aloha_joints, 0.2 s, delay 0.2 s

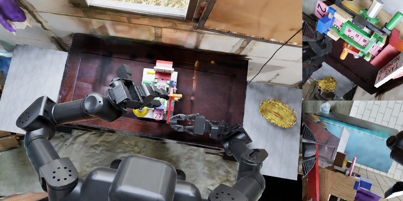R joints -37 -37 96 -47 -52 -77 50, 311 -82 107, -5 100 0, 95 5 31, 23. L joints -48 44 -52 -135 165 -23 74, 367 -17 293, 14 -62 -77, 57 -59 57, 37. Camera 148 -8 1376, 19 3 -98, 16 -99 0
[-0.832, 0.760, -0.907, -2.360, 2.881, -0.396, 1.284, 0.39, -0.651, -0.644, 1.679, -0.820, -0.907, -1.343, 0.870, 0.25]

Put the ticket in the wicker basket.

[-0.832, 0.760, -0.907, -2.360, 2.881, -0.396, 1.284, 0.40, -0.652, -0.648, 1.678, -0.825, -0.898, -1.336, 0.856, 0.48]
